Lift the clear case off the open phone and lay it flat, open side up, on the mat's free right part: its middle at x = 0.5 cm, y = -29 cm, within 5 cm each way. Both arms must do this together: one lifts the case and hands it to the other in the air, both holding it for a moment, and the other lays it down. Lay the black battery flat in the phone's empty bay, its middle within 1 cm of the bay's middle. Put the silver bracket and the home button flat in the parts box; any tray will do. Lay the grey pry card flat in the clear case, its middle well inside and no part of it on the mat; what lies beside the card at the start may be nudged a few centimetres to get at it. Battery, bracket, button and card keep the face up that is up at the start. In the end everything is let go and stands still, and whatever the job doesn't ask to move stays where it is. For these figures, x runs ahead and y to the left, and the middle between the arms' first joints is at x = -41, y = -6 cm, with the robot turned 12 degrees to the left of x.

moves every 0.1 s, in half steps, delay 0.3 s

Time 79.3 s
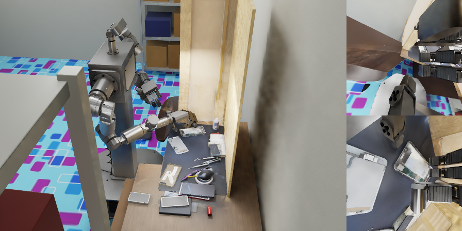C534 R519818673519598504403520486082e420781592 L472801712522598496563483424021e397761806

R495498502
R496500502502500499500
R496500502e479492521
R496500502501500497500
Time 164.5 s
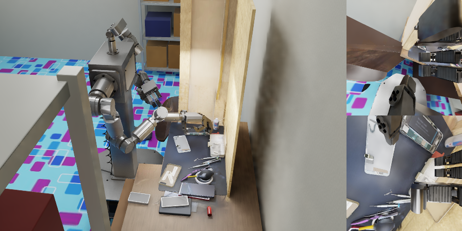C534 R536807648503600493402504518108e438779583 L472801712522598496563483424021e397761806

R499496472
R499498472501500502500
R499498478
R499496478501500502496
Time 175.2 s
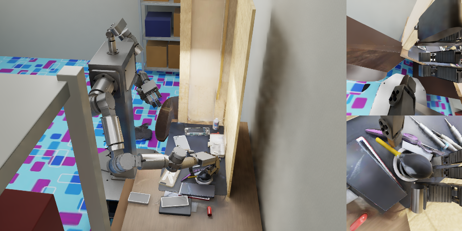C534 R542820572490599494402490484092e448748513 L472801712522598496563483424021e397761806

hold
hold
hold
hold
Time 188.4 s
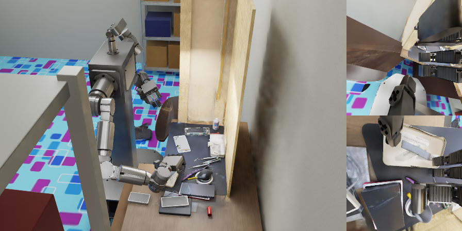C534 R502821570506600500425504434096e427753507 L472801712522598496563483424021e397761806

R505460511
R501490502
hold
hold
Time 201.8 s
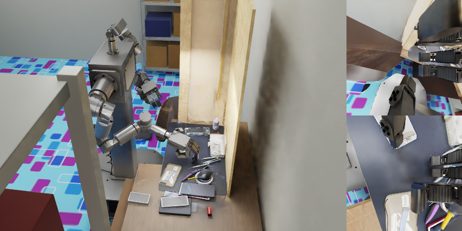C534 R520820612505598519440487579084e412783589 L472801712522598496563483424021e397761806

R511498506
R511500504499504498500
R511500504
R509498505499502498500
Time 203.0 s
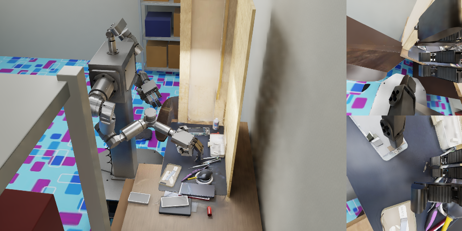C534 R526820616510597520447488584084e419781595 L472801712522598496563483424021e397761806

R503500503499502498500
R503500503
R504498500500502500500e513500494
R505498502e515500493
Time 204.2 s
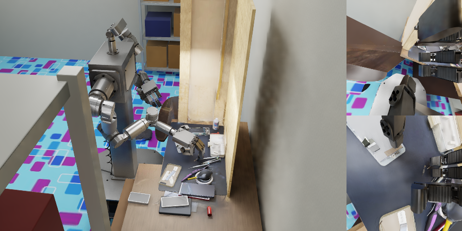C534 R528820617512597520449489585084e424780595 L472801712522598496563483424021e397761806

hold
hold
hold
hold
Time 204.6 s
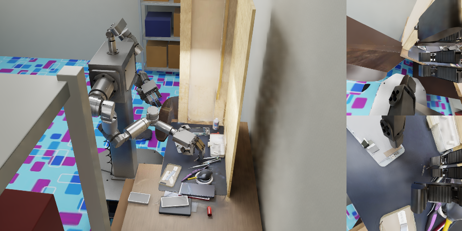C534 R529820617513597520450489586084e425779595 L472801712522598496563483424021e397761806

R500502500
R500504500
R497504499
hold
R500504500
R500506500
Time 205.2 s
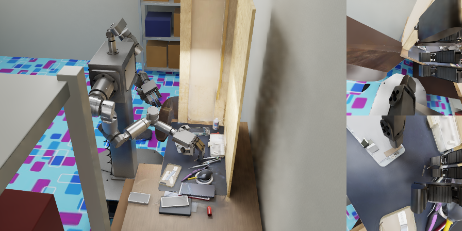C534 R529820617513597520450489586084e426779595 L472801712522598496563483424021e397761806

R500504500
R500504500
R500506500
R500506500
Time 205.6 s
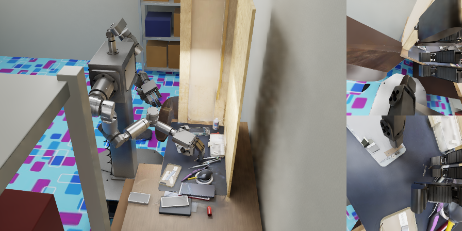C534 R528821618513597520450489586084e425780595 L472801712522598496563483424021e397761806

hold
hold
R500504500
R500506500e509502491
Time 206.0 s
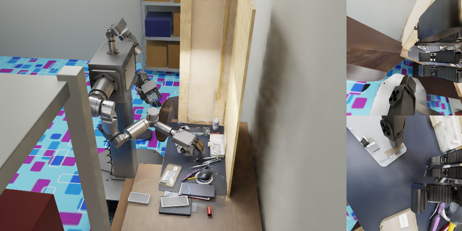C534 R528822618513597520449489586084e426780595 L472801712522598496563483424021e397761806

R500506500e509502491
R500500500
R500500500
hold
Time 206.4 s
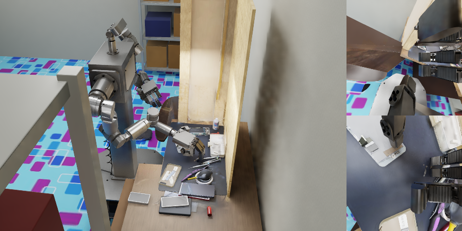C534 R529822618513597520450489586083e427780594 L472801712522598496563483424021e397761806

hold
R493502503
R485502505500496500500
R486502504
R487502501500496500500
R487502501
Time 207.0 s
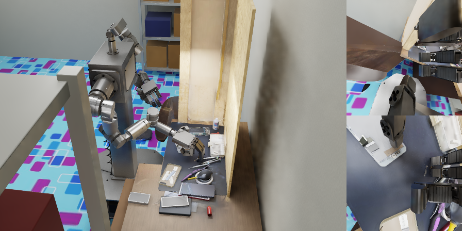C534 R528822618514597520449489585084e426780594 L472801712522598496563483424021e397761806

R489502500500496500500
R493500499
R493502499500496500500e478502501
R492504501e475502502
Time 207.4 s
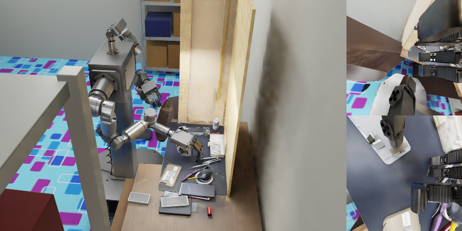C534 R526822618513597520447490584085e424781592 L472801712522598496563483424021e397761806

R490504502500496500500
R491502500
R493502499500498500500
R496500500500496500500
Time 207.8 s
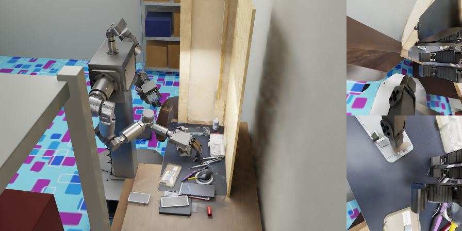C534 R524822618513597520444490582085e420782591 L472801712522598496563483424021e397761806

R494500501e480500505
R494502501501498502500e477500508
R496502500
R496502500502498499500
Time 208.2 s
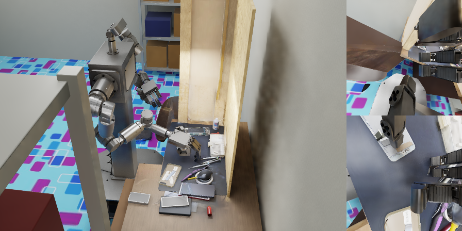C534 R523822619513597521442490581084e418783590 L472801712522598496563483424021e397761806

R496500500
R494500501500498500500
R494502501
R496502500500496500500e483498506
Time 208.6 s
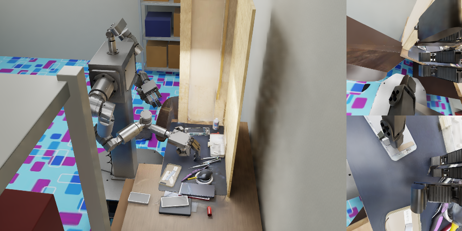C534 R522822619512597521441490580085e416783591 L472801712522598496563483424021e397761806

R496502500e479498507
R494502501
R496502500500498500500
R496500500
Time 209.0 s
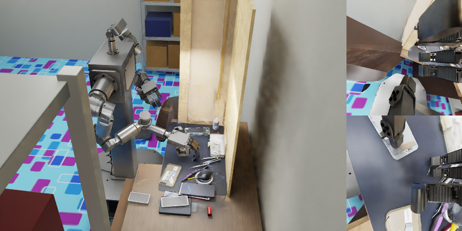C534 R521822619512597521439490579085e413783590 L472801712522598496563483424021e397761806

R496502500
hold
hold
hold
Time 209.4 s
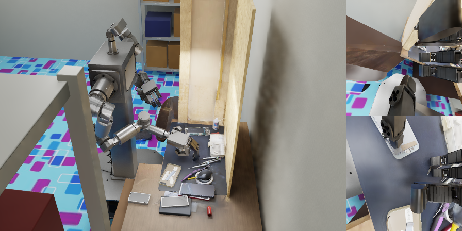C534 R520822619512597522438490578085e411783590 L472801712522598496563483424021e397761806

hold
R500500500
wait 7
R504500500
R510500498
R510500498500502500500
R510500498
R508498499
R507498501501502502500
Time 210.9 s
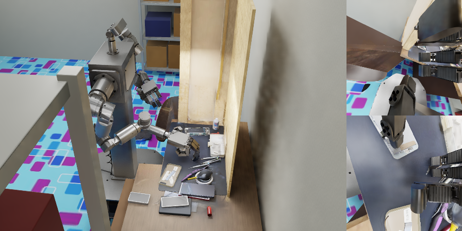C534 R521822618512597521438490578084e412783590 L472801712522598496563483424021e397761806

R508498503
R506498504
R505500502500502500500
R505500502
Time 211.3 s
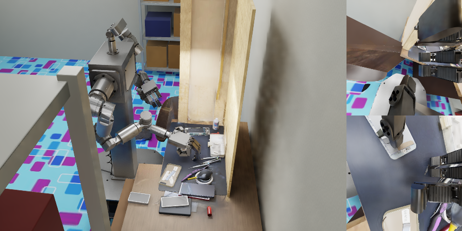C534 R522822618511597521439490579083e414783591 L472801712522598496563483424021e397761806

R505498502
R503498503
R504498505500502500500
R505498502
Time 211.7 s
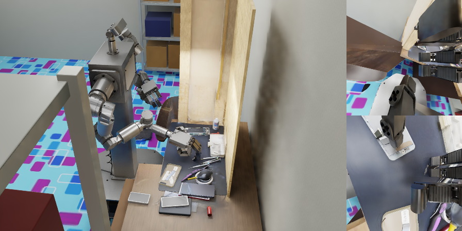C534 R523822618511597521440490580082e415782592 L472801712522598496563483424021e397761806

R505498502
hold
R503502501500502500500
R503502501
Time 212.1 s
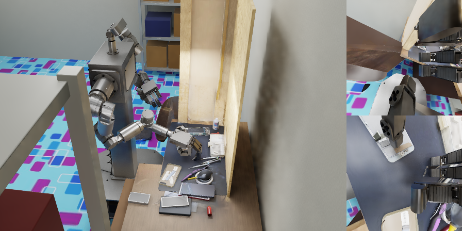C534 R524822619511597521441490580082e416782593 L472801712522598496563483424021e397761806

R505502502
R505502502
R503502501
hold
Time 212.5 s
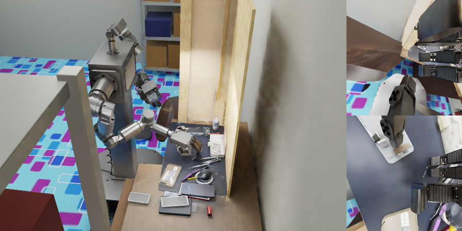C534 R525822619511597520442490581082e417781594 L472801712522598496563483424021e397761806

Re508502494
Re508502494
hold
hold
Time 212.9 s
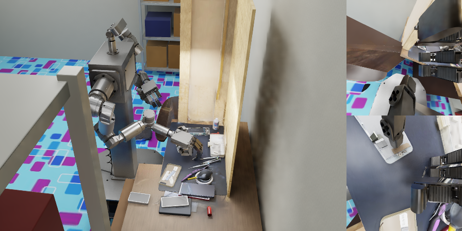C534 R525822619511597520442490581082e418781594 L472801712522598496563483424021e397761806

hold
R489502505
R478502510502498499500
R474502510502494499500
R472502506500492500500
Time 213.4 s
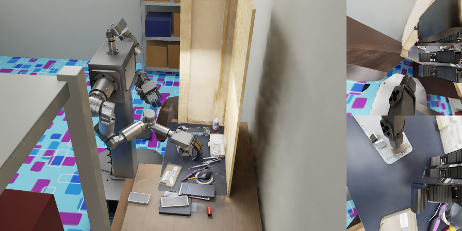C534 R525822619511597521442490581082e419781594 L472801712522598496563483424021e397761806

R479502503
R480504500500492500500
R475504498500488500500
R484504498500492500500e468500497
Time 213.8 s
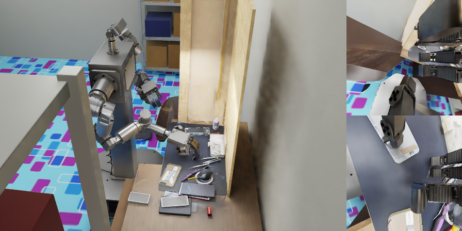C534 R520822621511597521439490579085e413782591 L472801712522598496563483424021e397761806

R483502497500494500500e465498500
R474502496500490500500
R484502498500492500500
R483504497500492500500
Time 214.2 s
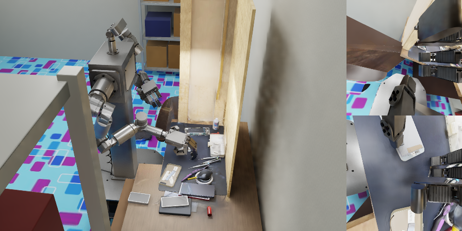C534 R516822621510597522433490574084e408784588 L472801712522598496563483424021e397761806

R476504495500490500500e466500482
R475502494500488500500e461498482
R476502491501488502500
R476502491501488502500
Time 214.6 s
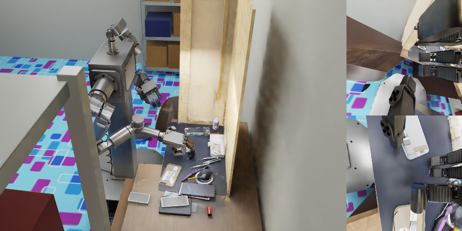C534 R512822621509597523429490569085e403784584 L472801712522598496563483424021e397761806

R476502491500488500500
R476502491498488501500
R476502491498486501500e472496475
R475504489500486500500e469494474
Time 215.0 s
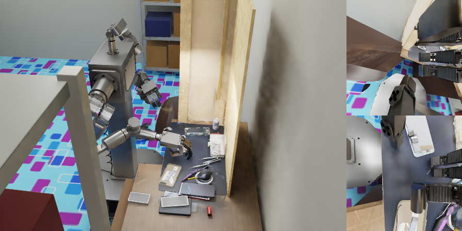C534 R508822620507597525423490563085e397784579 L472801712522598496563483424021e397761806

R476506491500488500500
R476504491500488500500
R476502491500488500500
R478504490501488502500
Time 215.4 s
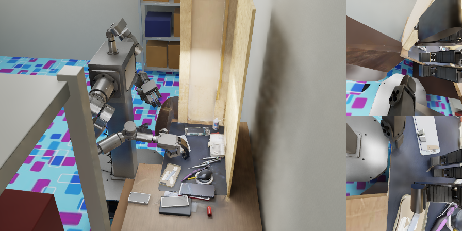C534 R502822617505597524417490554085e391784572 L472801712522598496563483424021e397761806

R479504492501488502500
R479502492500488500500e484492470
R481502491498486501500e486492469
R482502493498486501500
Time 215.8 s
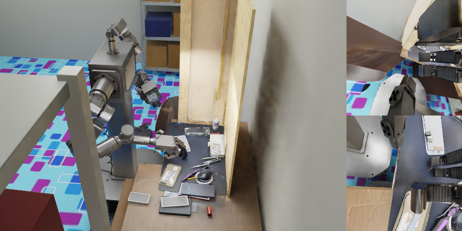C534 R498823615502597525412490546085e388783563 L472801712522598496563483424021e397761806

R482500493500488500500
R482500493501488502500
R484502494501488502500
R483502492500488500500
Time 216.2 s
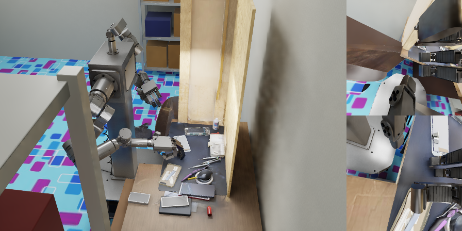C534 R494823614500597523408491538085e386782557 L472801712522598496563483424021e397761806

R482502493500488500500
R482502493500488500500
R483500492500488500500
R489502494500492500500
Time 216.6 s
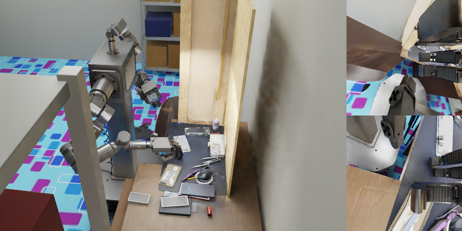C534 R490823611498597523405491529085e386780547 L472801712522598496563483424021e397761806

R490502498501494502500
R489500496501492502500
R489502494500492500500
R492502497
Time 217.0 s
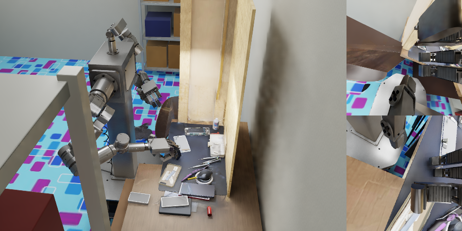C534 R487823610497597523403491522085e386778541 L472801712522598496563483424021e397761806

R493500499500496500500
R492500497501494502500
R492502497501494502500
R492502497500494500500
